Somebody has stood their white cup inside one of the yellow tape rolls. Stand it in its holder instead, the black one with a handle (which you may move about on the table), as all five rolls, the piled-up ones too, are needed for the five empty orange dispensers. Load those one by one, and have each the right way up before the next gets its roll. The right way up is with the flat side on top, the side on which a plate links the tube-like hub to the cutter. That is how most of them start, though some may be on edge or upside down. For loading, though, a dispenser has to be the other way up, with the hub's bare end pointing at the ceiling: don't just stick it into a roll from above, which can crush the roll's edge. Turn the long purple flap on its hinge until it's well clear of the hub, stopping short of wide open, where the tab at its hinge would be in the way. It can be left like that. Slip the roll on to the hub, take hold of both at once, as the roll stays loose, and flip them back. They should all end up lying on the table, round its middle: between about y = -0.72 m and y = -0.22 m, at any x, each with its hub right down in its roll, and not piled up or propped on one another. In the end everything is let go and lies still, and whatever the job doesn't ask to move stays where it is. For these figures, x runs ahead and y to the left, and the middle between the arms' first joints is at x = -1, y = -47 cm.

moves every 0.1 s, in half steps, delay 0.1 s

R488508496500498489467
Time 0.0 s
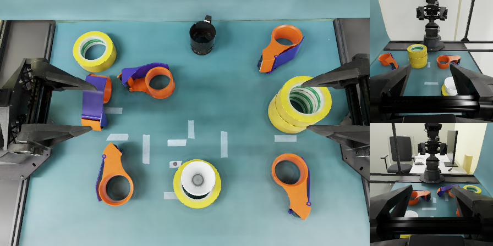C574 R541593281400496501501497600063 L458596283600505498498498400063

R478514491501498478467
R463518486503496467480
R454520478503494461500
R452522473504492458500
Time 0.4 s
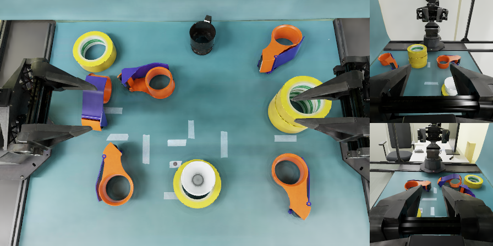C574 R537598281401512500500497600030 L458596283600505498498498400063

R454522472506492457500
R455520470508492457500
R455520470508492457500
R457520469510492458500
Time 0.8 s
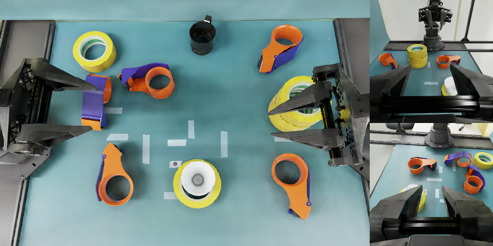C574 R529604276408539497494495600030 L458596283600505498498498400063

R457518469508492459500
R457518464508492459500
R459518462510492458500
R460518459510492458500
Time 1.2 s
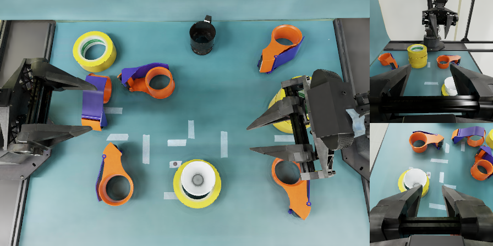C574 R522611272423564497489492599030 L458596283600505498498498400063

R460516459511492460500
R459520457511492460500
R461522457511490460500
R462526454512490462500
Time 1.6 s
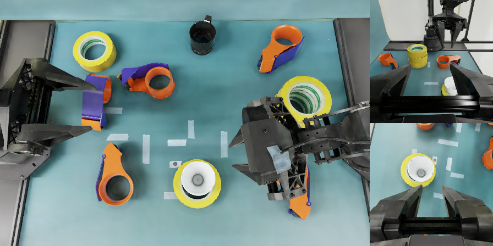C574 R514619265448585500482489598030 L458596283600505498498498400063

R462526454512490462500
R465530449512490462500
R466532448514490461500
R471536449514490463500
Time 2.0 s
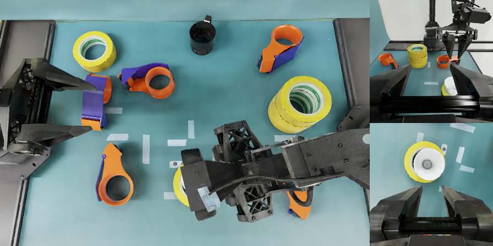C574 R508629258473596505475488596030 L458596283600505498498498400063

R475536454512492468500
R480522463509492478500
R486516473506494487500
R491510480504496494500
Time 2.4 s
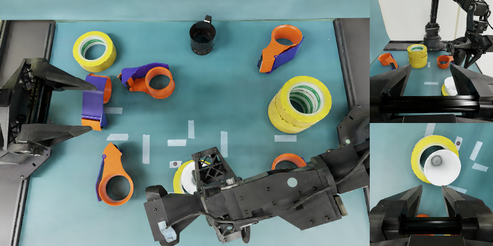C574 R505638252492599511470487594030 L458596283600505498498498400063

R492506484503496497500
R492500484501496497500
R493494486
R493486488499496503500
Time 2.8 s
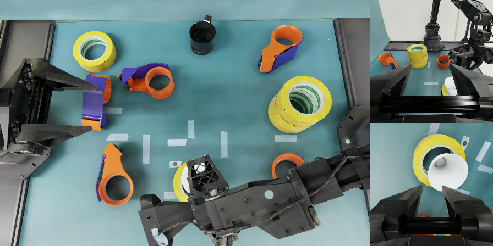C574 R505643251497599513468486594030 L458596283600505498498498400063

R494484489499496504500
R494486489499496504500
R493488492498496507500
R493490492498496507500
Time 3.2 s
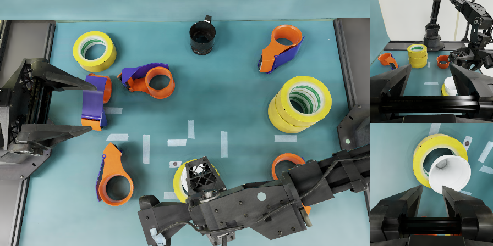C574 R505646251498599514468487594030 L458596283600506498498498400063

R495486493498496507500
R500486494
R500482494
R501480496
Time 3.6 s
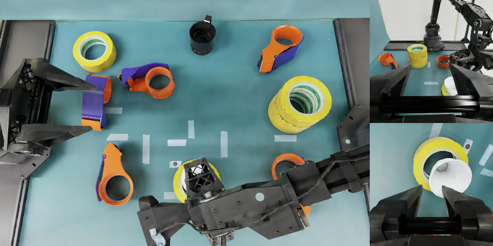C574 R504647250497599513468487594030 L458596283600506498498498400063

R500480494
R500480494
R500480494
R500480494
R500480494
R500480494
R501480496
R500480494
R500480494
R500478494
R500496494501498504500
R500514494
R501526496503496501500
R501528497
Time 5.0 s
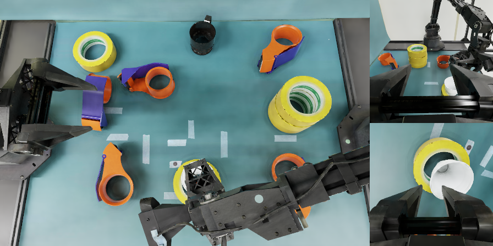C574 R504649250497599514467486593030 L458596283600506498498498400063

R499520498
R499514498
R499502498499500504470
R499494498499500504470
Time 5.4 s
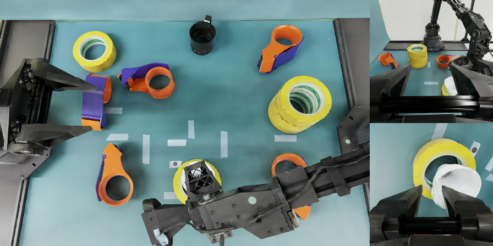C574 R504655250497599515466485593023 L458596283600506498498498400063

R497488499499500504484
R499488496
R499488496
R499488496
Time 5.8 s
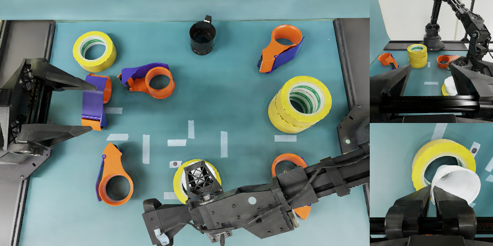C574 R504655251497599515465485593001 L458596283600506498498498400063

R499464496
R499444496
R490412512
R480386528496500508500
R472392553497502510500
R468410571495504510500
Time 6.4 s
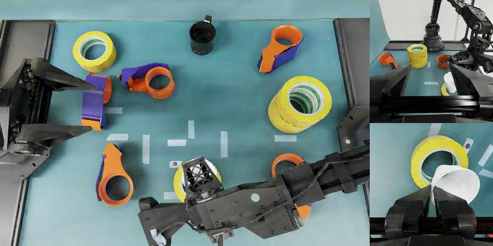C574 R504647253499599515465485592001 L458596283600506498498498400063

R468426577495504510500
R471434579495502510500
R475440579497502510500
R477444583497502510500
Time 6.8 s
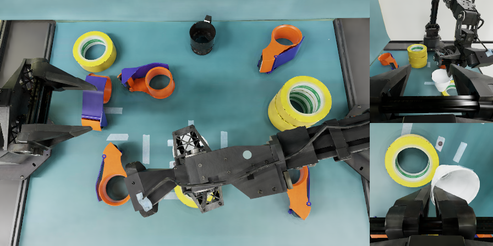C574 R499640268499599514466486593001 L458596283600506498498498400063

R482448557498502511500
R485452559498500511500
R488452566499500509500
R484448580500500511500
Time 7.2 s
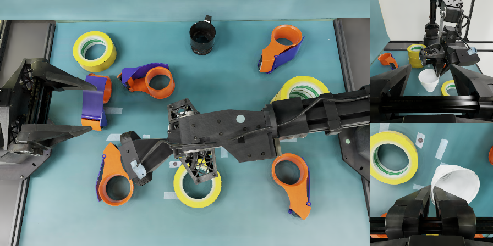C574 R497638279498599513465487593001 L458596283600506498498498400063

R488452562500502511500
R492454565499502509500
R495454568499500509500
R493454581500500511500
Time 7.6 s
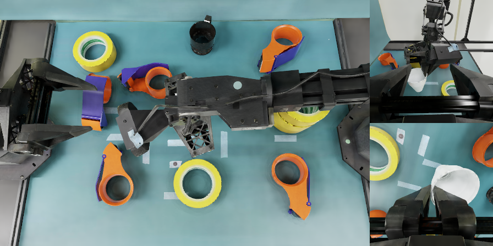C574 R496635290497599513465487593001 L458596283600506498498498400063

R495460563499502509500
R498458565499502509500
R500460566501500508500
R503462580501500508500
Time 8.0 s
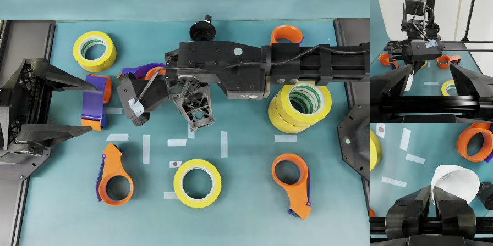C574 R496633302496599513466487593001 L458596283600506498498498400063

R502466563501502508500
R504466564500502506500
R507468568
R511472579
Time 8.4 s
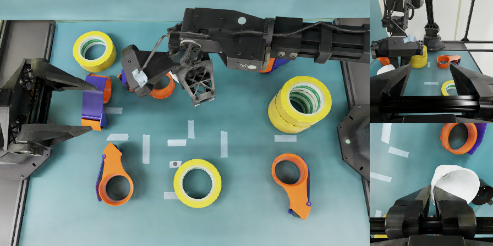C574 R497631313495599513466487593001 L458596283600506498498498400063

R510476562
R512476562
R513476565
R517474577
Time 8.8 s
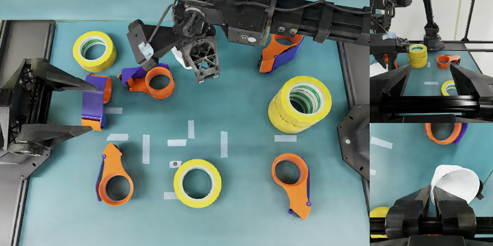C574 R499631324495599512466487593001 L458596283600506498498498400063

R515476565
R518478562
R519480563503500503500
R521482569
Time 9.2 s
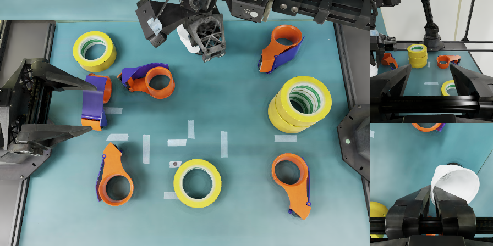C574 R503631336496599512466487593001 L458596283600506498498498400063

R518480555
R516484545
R512484538
R510488535
